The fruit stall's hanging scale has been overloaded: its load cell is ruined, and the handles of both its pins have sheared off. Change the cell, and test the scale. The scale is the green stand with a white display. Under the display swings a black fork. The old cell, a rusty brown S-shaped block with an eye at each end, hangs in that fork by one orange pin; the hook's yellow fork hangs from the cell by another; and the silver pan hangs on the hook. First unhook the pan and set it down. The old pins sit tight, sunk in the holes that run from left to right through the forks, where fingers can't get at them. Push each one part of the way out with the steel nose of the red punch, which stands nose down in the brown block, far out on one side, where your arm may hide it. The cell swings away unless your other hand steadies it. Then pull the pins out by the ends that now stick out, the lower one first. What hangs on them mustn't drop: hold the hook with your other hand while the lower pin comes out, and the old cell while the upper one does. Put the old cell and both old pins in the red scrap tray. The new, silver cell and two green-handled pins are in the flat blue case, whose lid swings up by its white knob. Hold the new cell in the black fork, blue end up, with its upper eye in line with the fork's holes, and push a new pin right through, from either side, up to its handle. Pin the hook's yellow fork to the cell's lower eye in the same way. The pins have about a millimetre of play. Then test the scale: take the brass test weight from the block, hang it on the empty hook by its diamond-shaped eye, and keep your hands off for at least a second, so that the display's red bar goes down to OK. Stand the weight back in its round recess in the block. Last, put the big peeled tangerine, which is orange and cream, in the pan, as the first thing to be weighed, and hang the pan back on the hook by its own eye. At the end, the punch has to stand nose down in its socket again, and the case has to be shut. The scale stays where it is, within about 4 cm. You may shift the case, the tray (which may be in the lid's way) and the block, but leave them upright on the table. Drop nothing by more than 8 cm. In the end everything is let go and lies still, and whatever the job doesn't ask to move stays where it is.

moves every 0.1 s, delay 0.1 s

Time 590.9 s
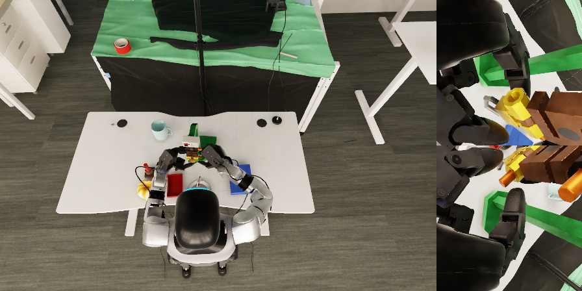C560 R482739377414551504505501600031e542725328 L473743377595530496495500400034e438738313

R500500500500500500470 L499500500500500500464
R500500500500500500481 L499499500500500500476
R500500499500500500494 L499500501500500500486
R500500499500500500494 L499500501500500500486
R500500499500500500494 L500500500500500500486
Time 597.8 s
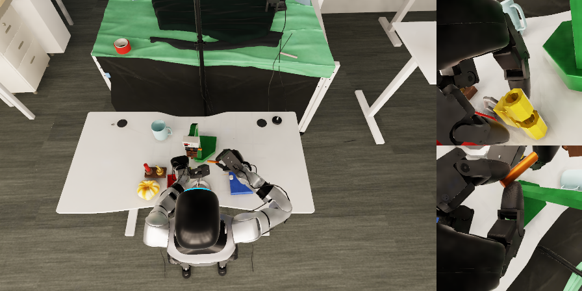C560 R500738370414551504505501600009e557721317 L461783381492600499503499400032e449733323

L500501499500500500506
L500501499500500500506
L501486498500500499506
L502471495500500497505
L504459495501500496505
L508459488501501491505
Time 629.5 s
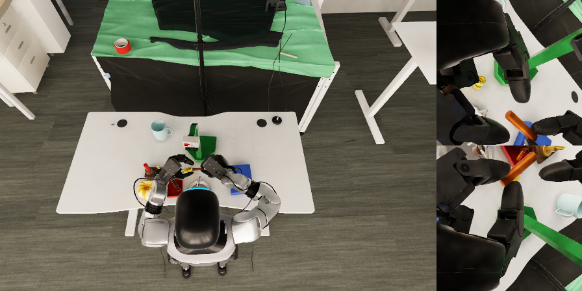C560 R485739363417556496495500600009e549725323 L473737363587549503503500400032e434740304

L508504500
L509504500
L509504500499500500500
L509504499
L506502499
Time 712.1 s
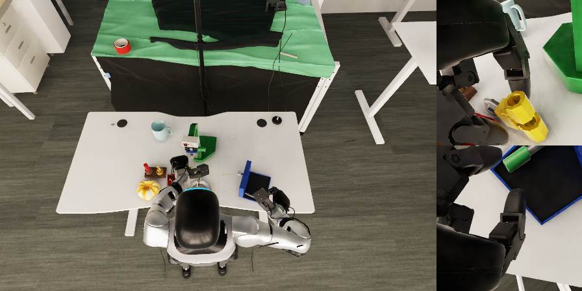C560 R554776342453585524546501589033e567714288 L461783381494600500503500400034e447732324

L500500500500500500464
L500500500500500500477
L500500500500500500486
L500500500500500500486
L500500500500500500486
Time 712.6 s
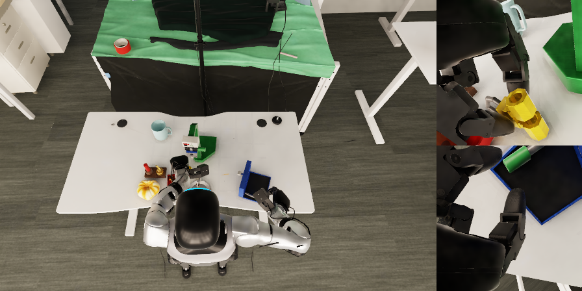C560 R554776342453585524546501589033e566714288 L461783381494600500503500400017e447732324

R495509503 L501485498500500497490
R491518505499501499500 L503470496500500494490
R495517503 L505473497501501495490
R496519500498500497500 L510479494501502489490
R493522502 L511484490500501483490
R494517502 L511482489500501478490
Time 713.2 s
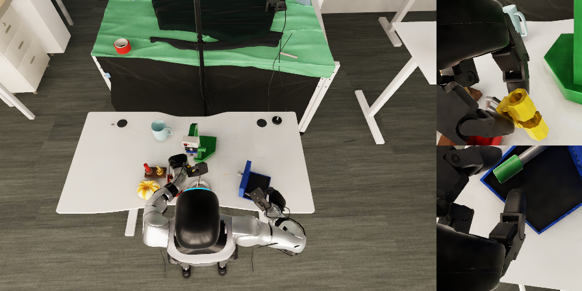C560 R550781345452584525548501588033e564720289 L462775378503600499502498400017e440732322

R500509499498499497500 L513480491500501476490
R502503498498499498500 L513480494500501476490
R501502499 L511481495500501476490
L510482497500501476490
L509483498501501476490
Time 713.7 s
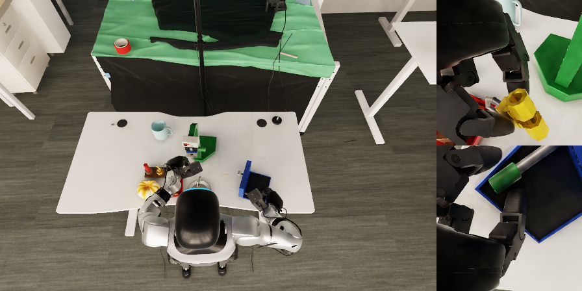C560 R549784345453585525548501588033e563724290 L467769374536593497501496400017e435735316

L509483500501501476490
L507484500500501476490
L506484501500501476490
L506486502500501475490
L507486503500501475490
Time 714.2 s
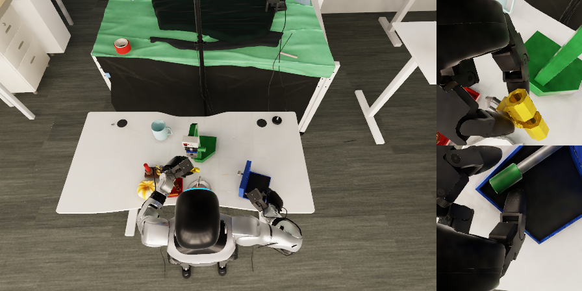C560 R549785345453585524548501588033e563724290 L470765373565576495498496400017e433736312

L507486503500501475490
L505487503499501476490
L505488503499501475490
L505488504500501475490
L505486505500500475490
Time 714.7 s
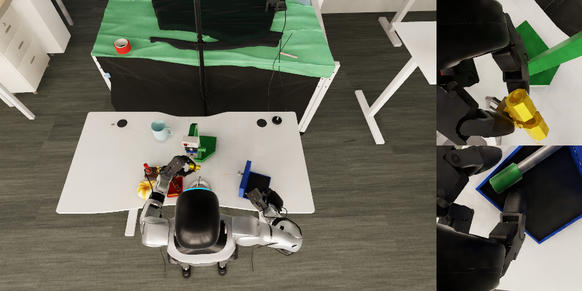C560 R549785345453585524548501588033e563724290 L473761374587549493495495400017e436738312

L505485506501500475490
L505485505500501475490
L504486505500501476490
L504487505500500476490
L505487505500500476490
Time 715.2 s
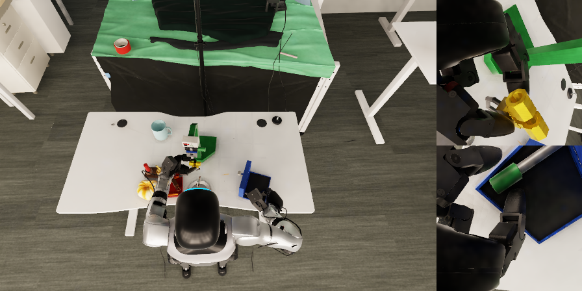C560 R549785345453585524548501588034e563724290 L475757376598517491492496400017e441738315

L504488504500500477490
L501491503501500484490
L500492501501499490490
L500491501501499493490
L502488501501500492490
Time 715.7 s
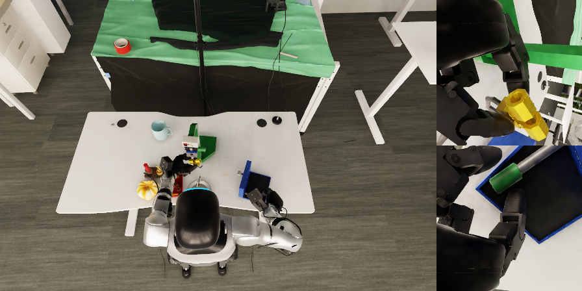C560 R549785345453585524548501588034e563724290 L477754377599492492491497400017e446735320

L503488501501501492490
L502490501501501494490
L502492501501500496490
L501494501
L501494501
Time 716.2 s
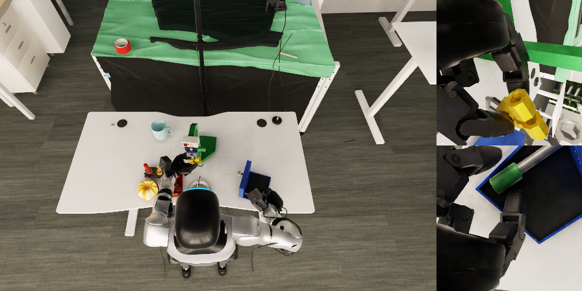C560 R549785345453585524548501588034e563724290 L477751377599486491491498400017e446736320

L501497501
L501497501
L501497500
L501497500
L501498500
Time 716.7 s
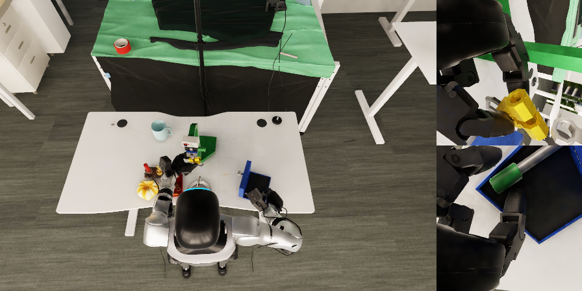C560 R549785345453585524548501588034e563724290 L477750377598484491491499400017e446736319

hold
hold
hold
hold
R500500500500500500465
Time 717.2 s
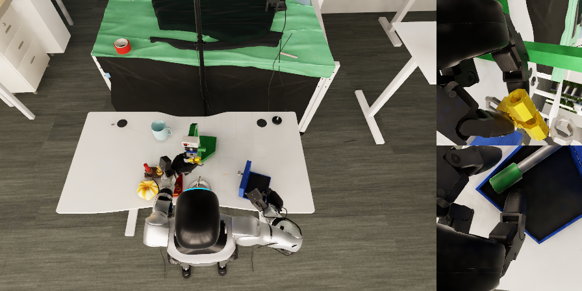C560 R549785345453585524548501588034e563724290 L477750377598484491491499400017e446736319

R500500500500500500465
R500500500500500500477
R500500500500500500488
R500499500500500500488
R500500500500500500488
R501484501
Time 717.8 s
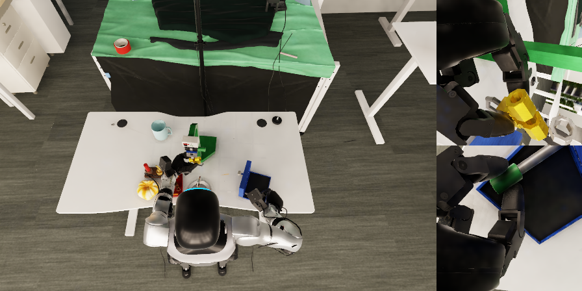C560 R549785345454585524547502588016e563722290 L477750377598484491491499400017e446736319

R500468501501500500490
R502453504508498499490
R504447508515495499490
R503447513520493498490
R500448519523493498490
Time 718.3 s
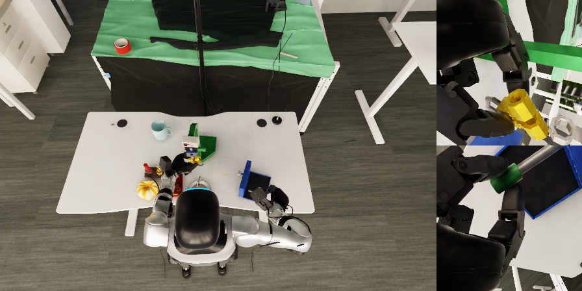C560 R553770344457586528543492590016e567711288 L477750377598484491491499400017e446736319

R495452522523493498490
R493456522523492496490
R488461523523492496490
R484464523522492495490
R478469524522492495490
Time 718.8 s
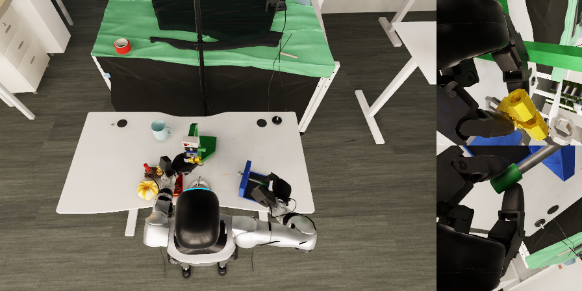C560 R551752353457576550532461586016e568704289 L477750377598484491491499400017e446736319

R474472524521492495490
R470480522519493495490
R468485519517493495490
R475491514513495496490
R474494512512495495490
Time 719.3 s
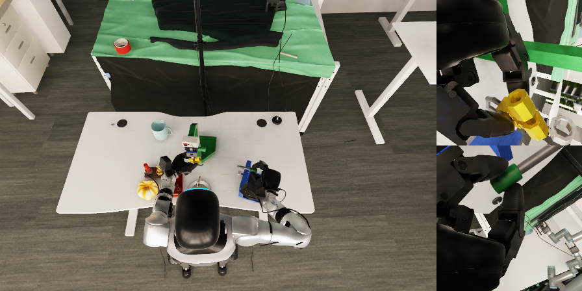C560 R538741363454560566520435573016e567713293 L477750377598484491491499400017e446736319

R469494514513495495490
R468494514513496495490
R467496513512496495490
R465498513512496495490
R463498513512495496490
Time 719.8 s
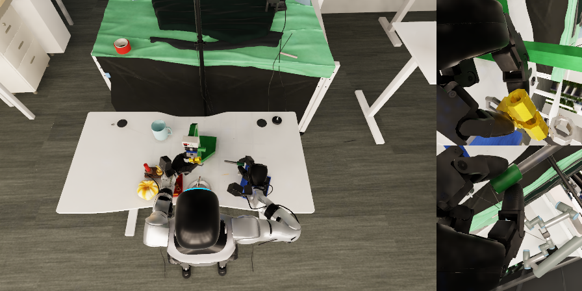C560 R524738369452549573512421560016e562724299 L477750377598484491491499400017e446736319

R476499508508497497490
R479500505506498497490
R478498505506498498490
R476497506506498499490
R481498505505498499490
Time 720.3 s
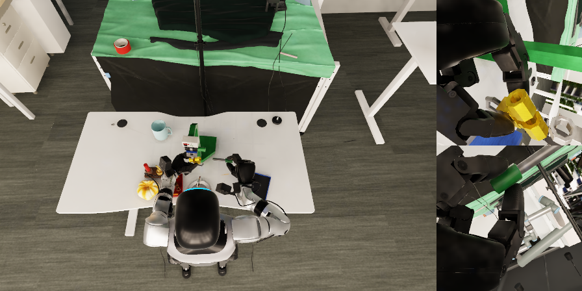C560 R512738373451542576506415552016e556730305 L477750377598484491491499400017e446736319

R484498503504498499490
R489497502503499499490
R490496501
R490496501
R488495501
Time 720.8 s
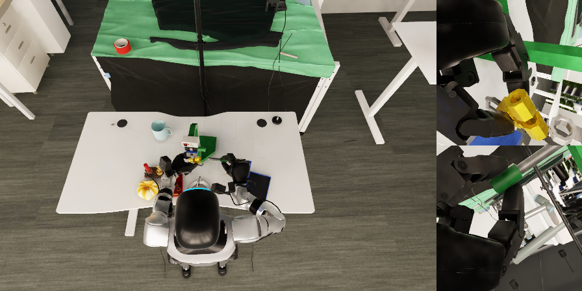C560 R507739374451541577504413549016e553733308 L477750377598484491491499400017e446736319

R488495501
R488495501
R489495501
R492495501
R495496500
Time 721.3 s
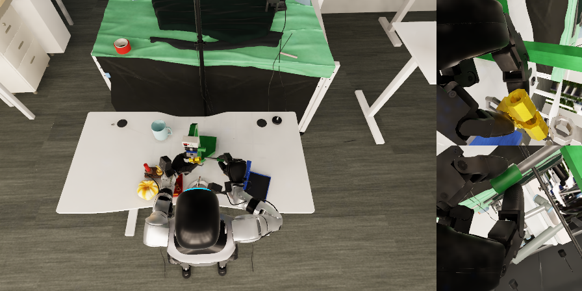C560 R504739374451541577504413549016e551734310 L477750377598484491491499400017e446736319

R496496500
R496495500
R496496500
R497497500
R498498500
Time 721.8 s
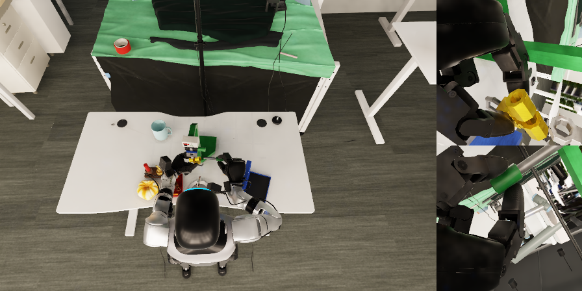C560 R503738374451540577504413548016e550734310 L477750377598484491491499400017e446736319

hold
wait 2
L500497499500500501490
L499495497499500502490
L499495496
L498495498
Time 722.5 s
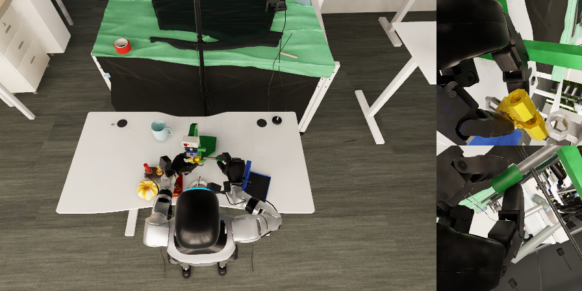C560 R503738374450540577504412548016e550734310 L477749376598485491491499400017e445737318

L499495499
L497497500
L495498500
L494500501
L493500500
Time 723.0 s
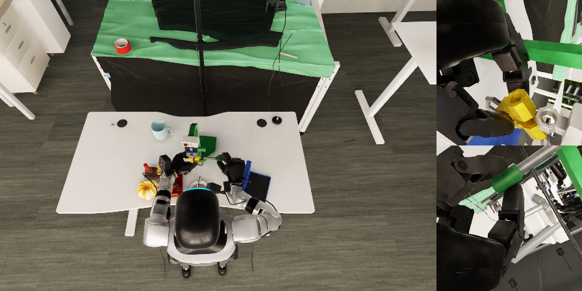C560 R503738374450540577504412548016e550734310 L477747376599486491490498400017e444738316

L493501500
L492500501
L493500501499499502490
L493499501500499504490
L493497501501499510490
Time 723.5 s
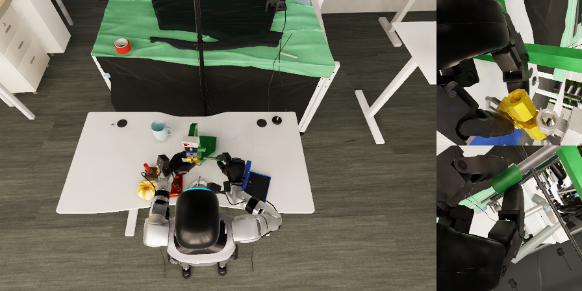C560 R503738374450540577504412548016e550734310 L475747376599487491490498400017e442738316

L494498500502499516490
L494498500502500520490
L495496500503500520490
L496495500503500519490
L497495500502499517490
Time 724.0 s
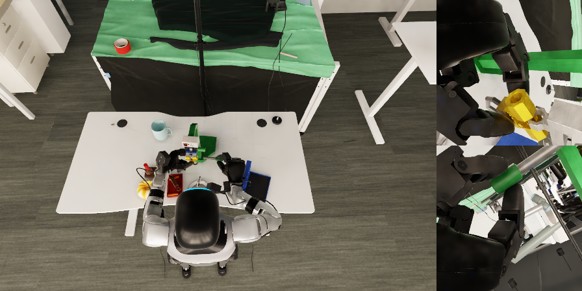C560 R503738374450540577504412548016e550734310 L473745377599511490491498400017e437737314

L500497500501498512490
L501496500501498508490
L502497500501498504490
L501498500500498501490
hold
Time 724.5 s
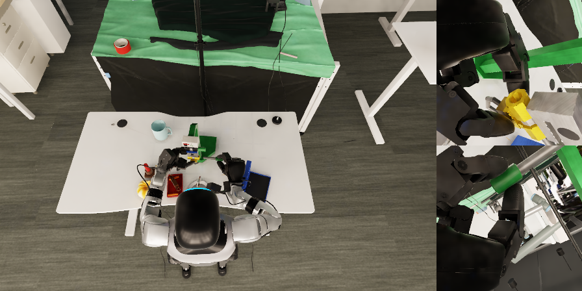C560 R503738374450540577504412548016e550734310 L475743376597524491491499400017e435736314

L498500501
L497501501
L496501501
L496501501
L496501501
L496500501
L498500501
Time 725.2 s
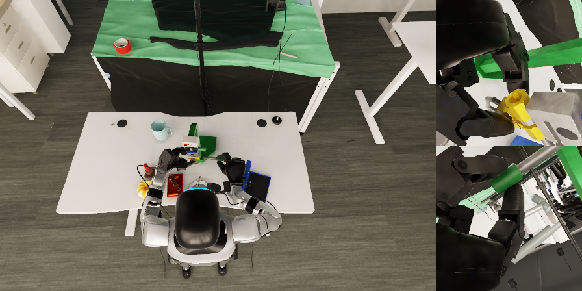C560 R503738374450540577504412548016e550734310 L475743376597523491491499400017e435736314

hold
hold
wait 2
R497500500501498502490 L499500500
R494499500501496503490 L499501501
R494499500501496504490 L499501501500501501490
